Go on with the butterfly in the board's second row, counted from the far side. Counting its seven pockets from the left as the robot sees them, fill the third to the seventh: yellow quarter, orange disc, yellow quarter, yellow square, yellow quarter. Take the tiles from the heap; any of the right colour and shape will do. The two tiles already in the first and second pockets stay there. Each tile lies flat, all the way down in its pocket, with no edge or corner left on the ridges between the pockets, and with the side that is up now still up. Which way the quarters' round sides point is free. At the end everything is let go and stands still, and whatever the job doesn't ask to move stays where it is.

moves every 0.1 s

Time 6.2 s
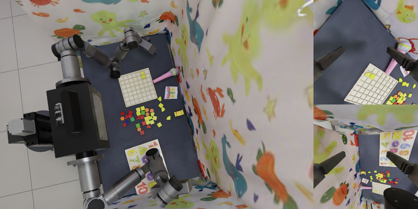C580 R524782204528596505406529481092e494765235 L490835397531595508577480439093e437820370

L503500497500502500500e501499499
L513501485500508501500e504497496
L525503471501517502500e508495494
L534504456501525503500e512492490
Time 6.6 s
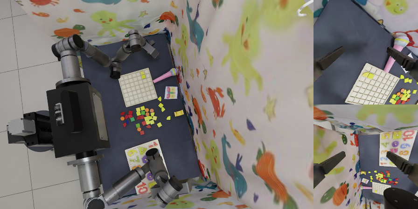C580 R524782204528596505406529481092e494765235 L497836389530595505566483426093e439818369

L539504442501530503500e515489488
L540505430502535503500e517487486
L536507421503538504500e518485483
L530508414503540504500e519483482
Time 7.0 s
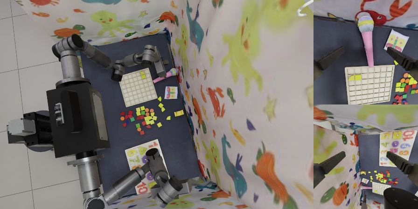C580 R524782204528596505406529481092e494765235 L511839364525597496527489404093e445814364

L521509411503541504500e519481481
L511512414504540505500e519480480
L502514420505538505500e518479480
L495515429506534505500e516479481
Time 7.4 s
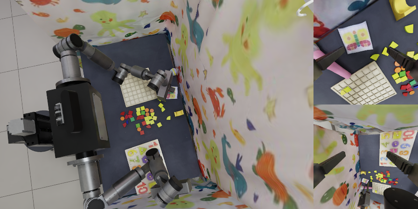C580 R524782204528596505406529481092e494765235 L516846325511599491463496407093e453805355

L491515440506531505500e514479481
L489515452506527505500e512480483
L488514463506522504500e509482485
L489511474505517503500e507486488
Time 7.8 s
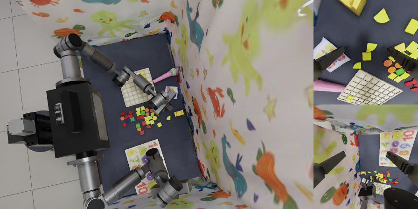C580 R524782204528596505406529481092e494765235 L512852308503600497434500425093e458798349

L492508483503512503500e505490491
L495504490502507502500e503493494
L498500495e501497497
L499499498
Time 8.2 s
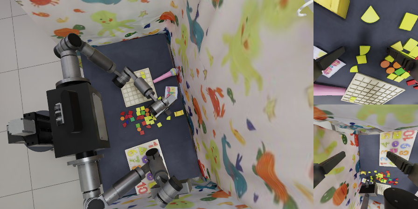C580 R524782204528596505406529481092e494765235 L510855303500600501426501433093e459795346

L499499498
L500499498
L500499498
L499499498
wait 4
L500501501500500500460
L500502502499501499460
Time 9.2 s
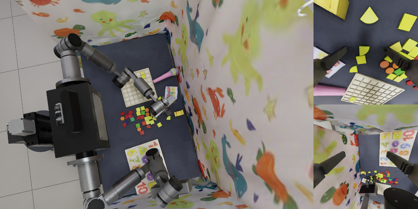C580 R524782204528596505406529481092e494765235 L510855303501600500425500433076e459795346

L500503502499501499460
L500503502500501500466
L500502502500502500479
L500502502500501500492
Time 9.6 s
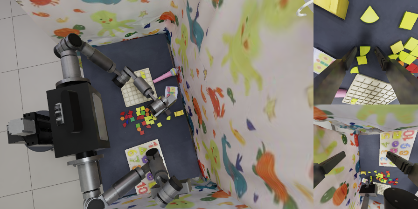C580 R524782204528596505406529481092e494765235 L510855304501600499424500435039e459796347

L500502501
L500502500
L500503500
L500503500
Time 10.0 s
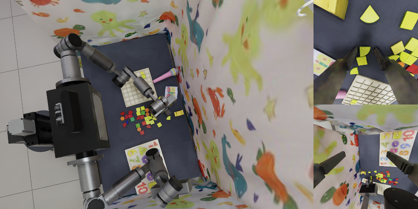C580 R524782204528596505406529481092e494765235 L510856303501600499424500435037e458796348

L499503500
L500502500
L500502500
L500503500
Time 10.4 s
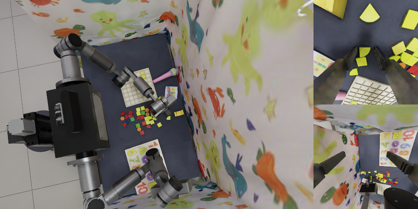C580 R524782204528596505406529481092e494765235 L510857303501600499424500435037e458797348

L500502500
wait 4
L500501501
L501502502
L501501502500500500463
